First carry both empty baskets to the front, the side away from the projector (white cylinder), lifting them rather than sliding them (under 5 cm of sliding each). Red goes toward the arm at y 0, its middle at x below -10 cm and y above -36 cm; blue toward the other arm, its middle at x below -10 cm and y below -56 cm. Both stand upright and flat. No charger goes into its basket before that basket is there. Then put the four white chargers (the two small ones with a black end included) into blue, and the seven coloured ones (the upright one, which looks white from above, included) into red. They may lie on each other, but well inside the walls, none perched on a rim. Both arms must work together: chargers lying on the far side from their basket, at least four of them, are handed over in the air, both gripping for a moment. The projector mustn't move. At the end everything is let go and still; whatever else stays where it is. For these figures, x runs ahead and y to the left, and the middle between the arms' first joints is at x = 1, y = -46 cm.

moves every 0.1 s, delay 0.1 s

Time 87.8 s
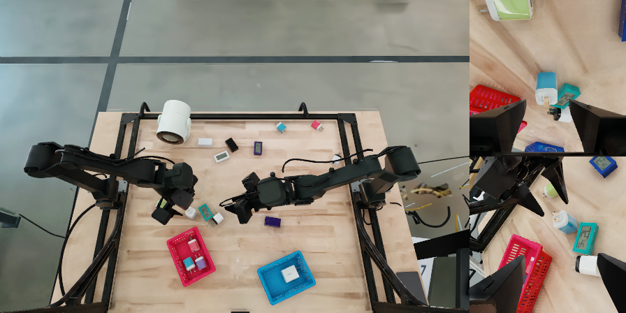C565 R494719308414552502541565564054 L458743311534591477553501585053

L507521495
L505516496
L504511498
L502506499500500500460
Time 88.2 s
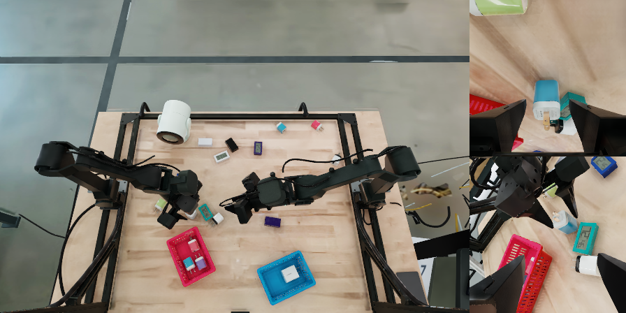C565 R494719308414552502541565564054 L461750309534591477553501585053

L500503500501500500460
L500501500501500500460
L500501500500500500469
L499501500500500500469
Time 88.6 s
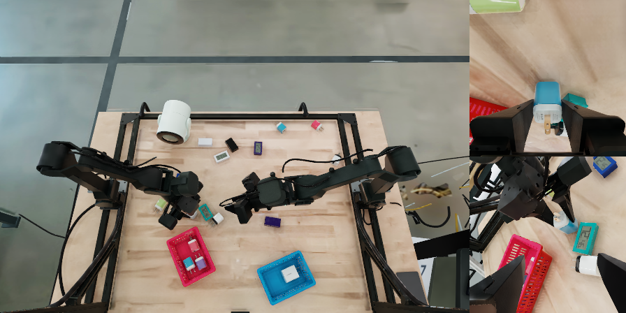C565 R494719308414552502541565564054 L462751309534591478553501585031

L499501500500500500469
L499495500
L499489500
L501480500
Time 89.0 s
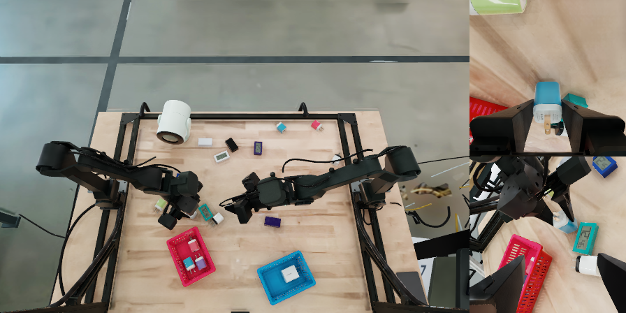C565 R494719308414552502541565564054 L461750309534591478553501585031

L501474500
L501471500
L500471500
L500471500
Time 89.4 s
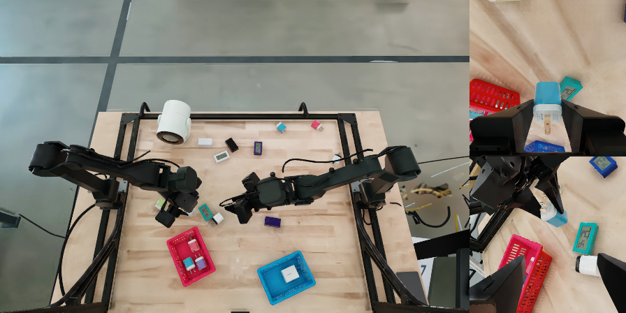C565 R494719308414552502541565564054 L461740309534591478553501585031

L500472500
L500483500
L501494500
hold
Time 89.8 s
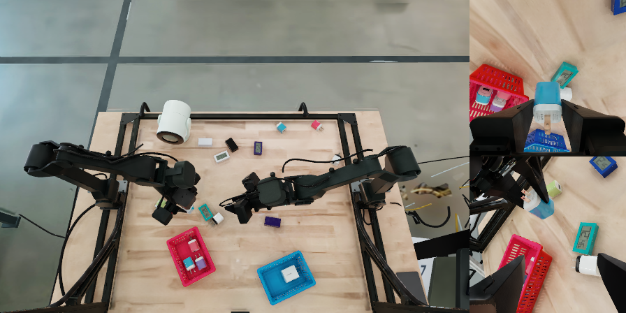C565 R494719308414552502541565564054 L461732309534591478553501585031

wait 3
L499499486501508501490
L498499471502516502490
L495499463502520502490
L494500464502520502490
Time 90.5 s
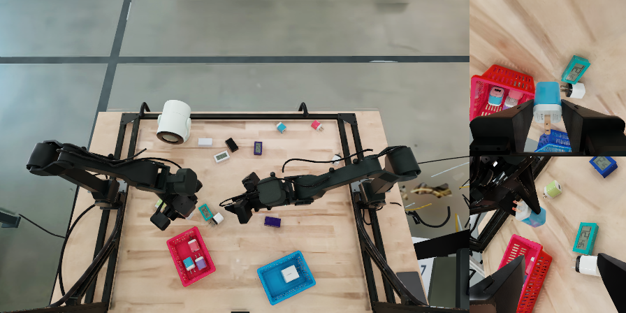C565 R494719308414552502541565564054 L461732302529592475564500577031

L492500465503520502490
L491500466503520502490
L490505467502518502490
L490509469502517502490
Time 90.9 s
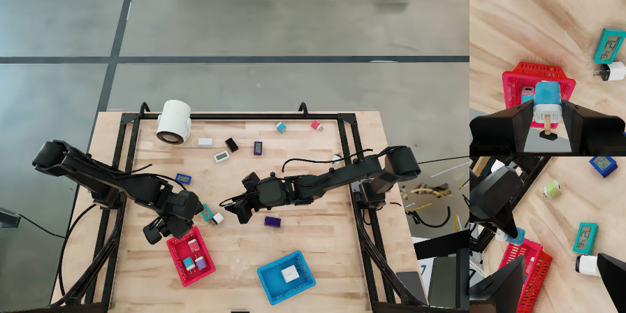C565 R494719308414552502541565564054 L457732288519594472582500557031

L494520478501511501490
L499529486501505500490
L501530493
L502524495
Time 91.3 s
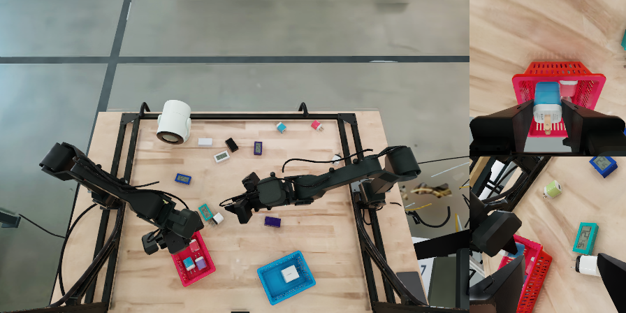C565 R494719308414552502541565564054 L455741280514595471589500545031

L502516498
L501511498
L500507499500500500514
L500503500500500500509
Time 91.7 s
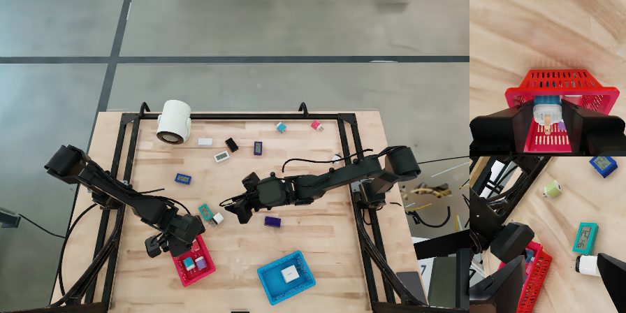C565 R494719308414552502541565564054 L455747279514595471589500545031

L499495501500500501507
L499488502
L498483503
L498481503
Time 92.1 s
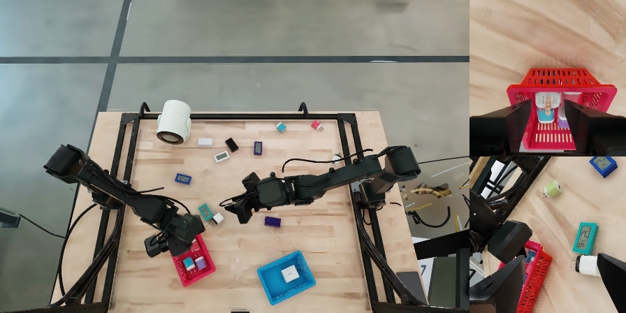C565 R494719308414552502541565564054 L455744279514595471589501545040

L498480503500501499514
L498480503500501500514
L499488502500500500509
L499496500
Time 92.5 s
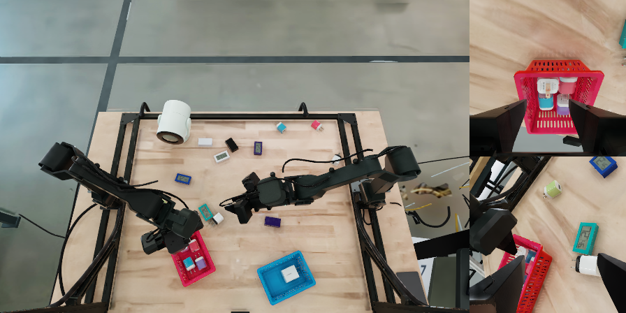C565 R494719308414552502541565564054 L454737281514595471589501545053

hold
hold
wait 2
R500501507501501499500
R501505523504503497500
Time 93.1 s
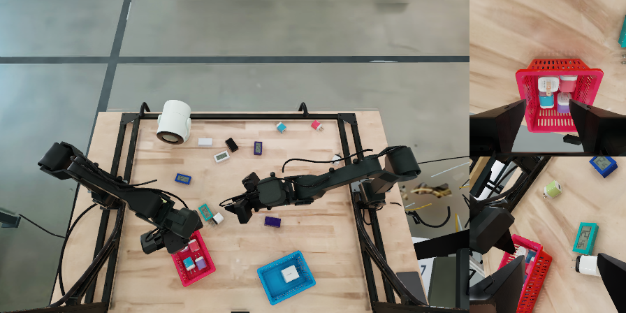C565 R494719308414552502541565564054 L454736280514595471590501545053

R504510546508506496500
R511517566512508493500
R519522583514510490500
R529524592515511487500
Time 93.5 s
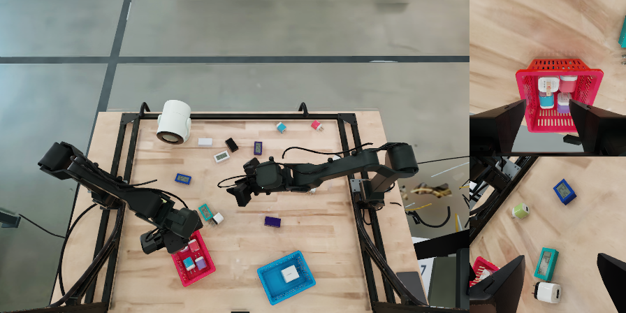C565 R497723329419557516551554567054 L454736280514595471590501545053

R540526597515511485500
R551526595514511483500
R560526590512511482500
R566525579510510482500
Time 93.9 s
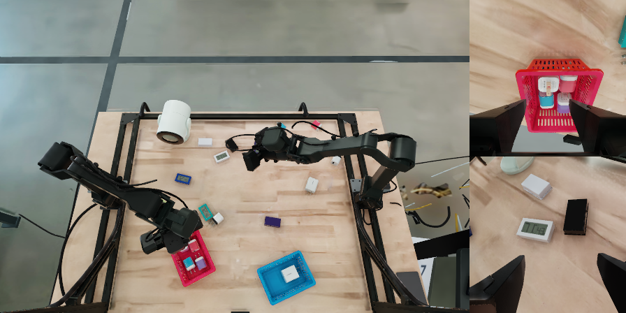C565 R514733367436566539570528566054 L454736280514595471590501545053

R568522567507509482500
R564520553505507484500
R556517540503506486500
R544513527501504490500
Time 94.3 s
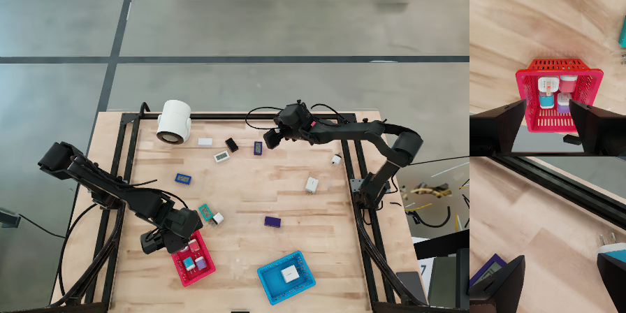C565 R540741392457575551580505559054 L454736280514595471590501545053

R526507514500502494500
R511504505
R502502500
hold
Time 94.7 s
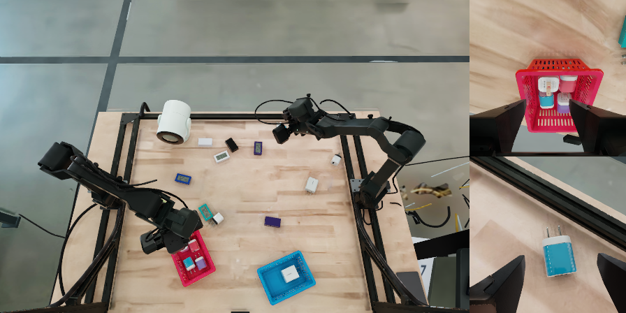C565 R549744397464577553582499557054 L454736280514595471590501545053

hold
hold
R500502499
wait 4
R499505501500499500500
R498510502500497500500
R497512504501496500500
R498512504501496500500
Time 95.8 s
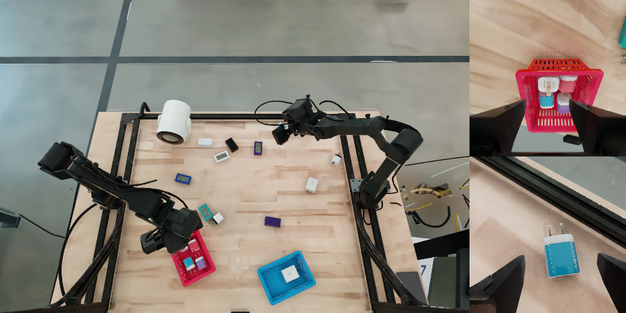C565 R549746398463577552581499559054 L454736280514595471589501545053

R497512504500496500500
R498512504500496500500
R498507503
R498507503500497500500
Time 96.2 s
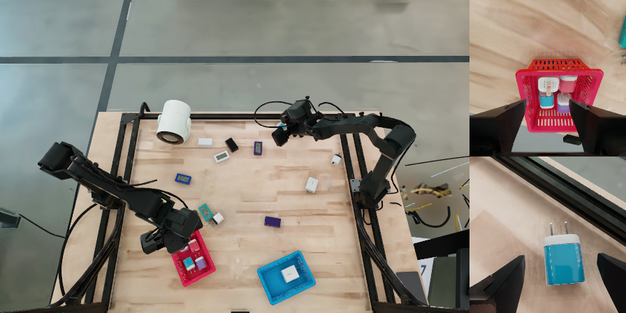C565 R548751399460577550577499563054 L454736280514595471589501545053

R498508503500497500500
R498507503
R499504502500499500460
R500502501500499500460
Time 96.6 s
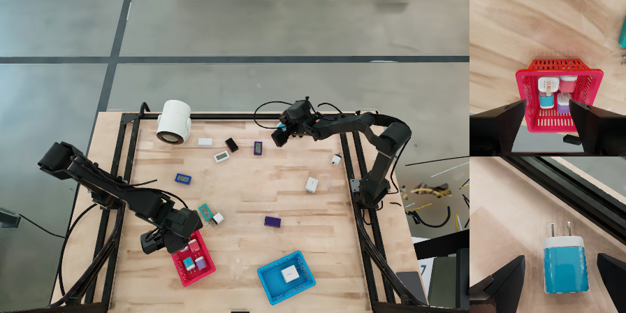C565 R548754400458577548575500566048 L454736280514595471589501545053

R500500500500500500460
R499499500500500500473
R500495500500500499473
R500488501500500500473
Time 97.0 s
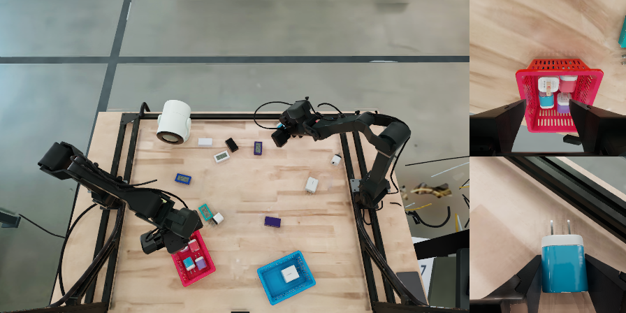C565 R548754400458577548575500566028 L454736280514595471589501545053

R500485500
R500485500
R500486500
R499485500
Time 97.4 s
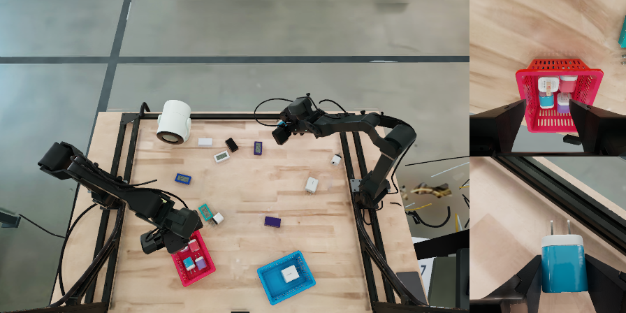C565 R548749400458577548575500566028 L454736280514595471589501545053

R500491500
R500496501
hold
hold
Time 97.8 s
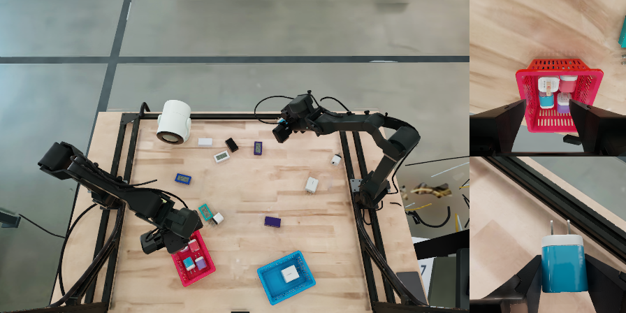C565 R548746400458577548575500566028 L454736280514595471589501545053

R495498498
R482495491500499503490
R464492479499497507490
R448488467497497511490
R436484453495496514490
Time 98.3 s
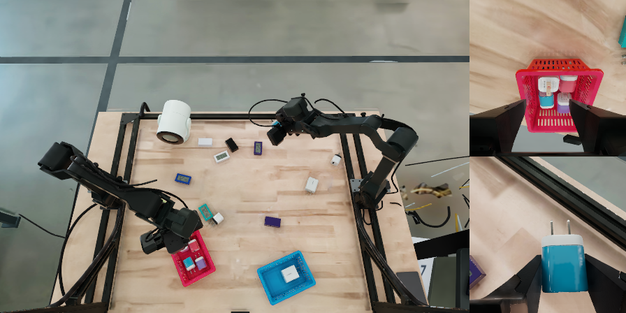C565 R538744394453575546573505568028 L454736280514595471589501545053

R429482438493494516490
R428480425491493517490
R432478413488493517490
R439478404486492517490
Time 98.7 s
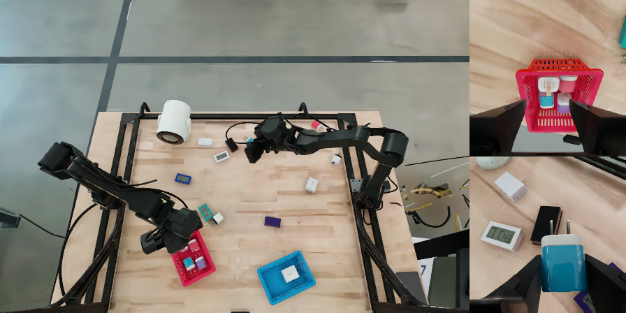C565 R510736369434567534565527572028 L454736280514595471589501545053

R449477399484492516490
R461479400484492513490
R473481407484492511490
R483484421486493509490
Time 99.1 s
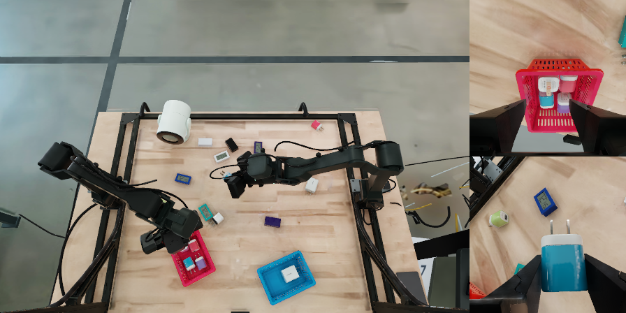C565 R491728329419557514549553569028 L454736280514595471589501545053

R490488439489495506490
R495493463493497503490
R498497486497499501490
R500499498
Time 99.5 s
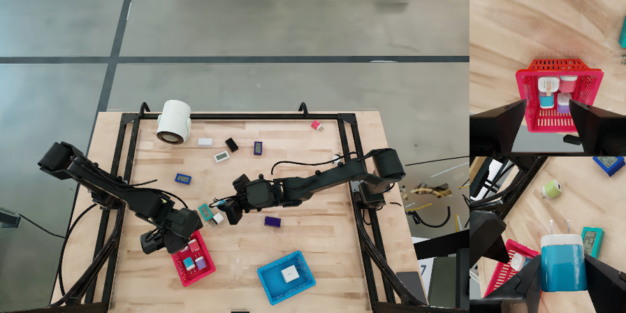C565 R487723308415552502541565564028 L454736280514595471590501545053

hold
hold
hold
L511497507501500492500
L521495514502499484500
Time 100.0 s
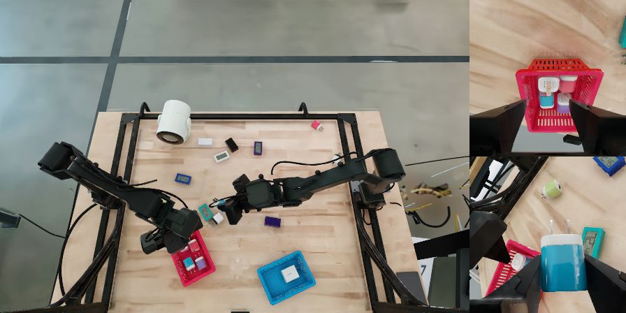C565 R487723308415552502541565564028 L454736281515594471589500545053

L525492519503498480500
L524491519503498480500
L522488520504497480500
L521487522505496480500
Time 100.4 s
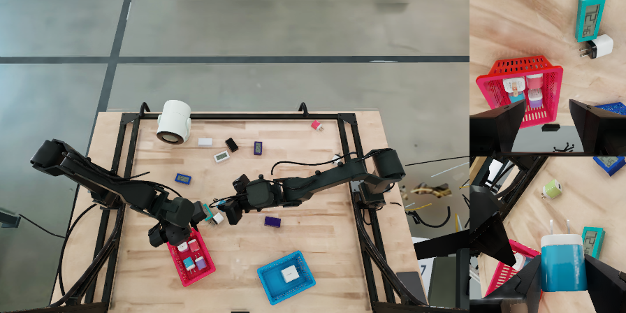C565 R487723308415552502541565564028 L464733287540588474585475547053

L519485523505496481500
L518485524506495481500
L516482524506495481500
L514481525506494482500
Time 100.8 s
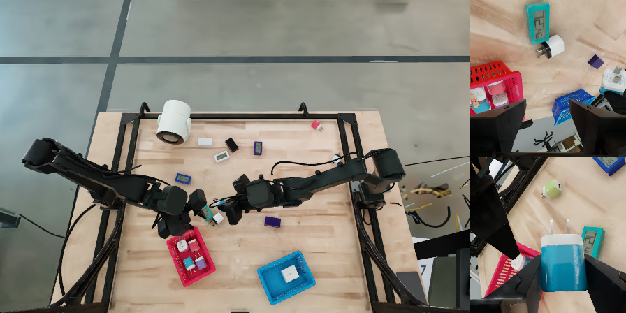C565 R487723308415552502541565564028 L472727296564575483572450548053

L512479526506493482500
L511480526507493482500
L516489521505494486500
L520498514503496491500
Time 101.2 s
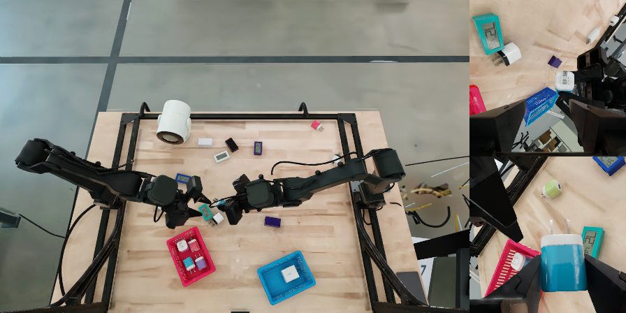C565 R487723308415552502541565564028 L478720306581558495553430549053

L518502509502497495500
L514505504502499498500
L511506501
L510506500
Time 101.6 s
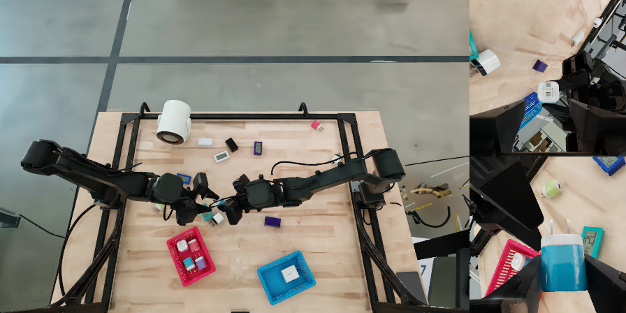C565 R487723308415552502541565564028 L485721309585553499546426549053

L508505500
L506504500
L505502500
L505502500
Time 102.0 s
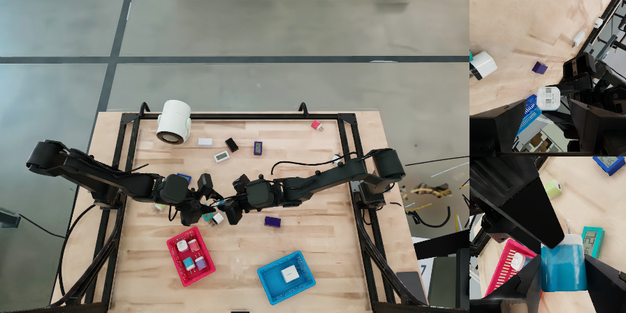C565 R487723308415552502541565564028 L487723309585553499546426548053

L505502500
L505503500
L503502500
L502501500500500499460
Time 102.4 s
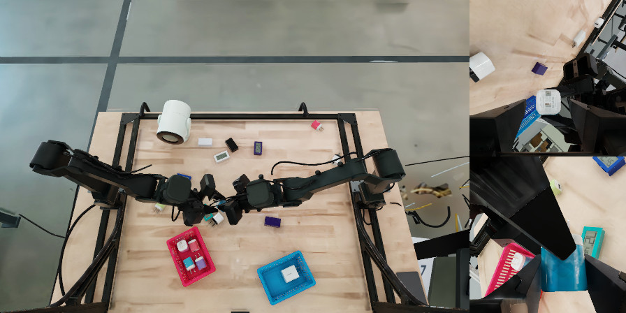C565 R487723308415552502541565564028 L489724309585553499546426548053

L501501500500500499460
L501501500500500500460
L500501500500500501472
L500500500500500500472
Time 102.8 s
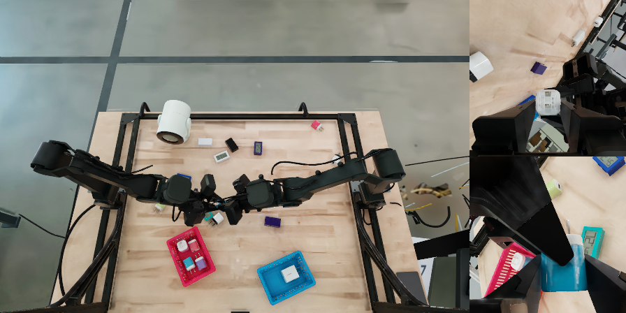C565 R488724308415552502541565564028 L490724309585552499546426549028

L500500500500500500472
hold
hold
hold
